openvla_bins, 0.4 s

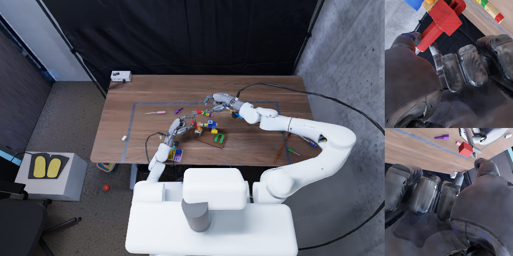R 78 -109 1200, -58 42 69, 9 88 -47, 29, tips -51 -146 239, -48 -182 239, -25 -147 137, -3 -149 133, 15 -155 126. L 8 -39 1347, 96 -12 25, -23 -82 53, 17, tips -68 154 225, -69 180 226, -35 153 129, -16 156 127, 5 164 120. Camera 1321, -2 -48 -88

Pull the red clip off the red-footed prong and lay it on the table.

115 127 136 131 138 124 83 128 128 128 128 128 128 128 128 128 128 128 128 128 128 128 128 128 128 128 128 128 0 128 128 128 128 128 128 128 128 128 128 128 128 128 128 128
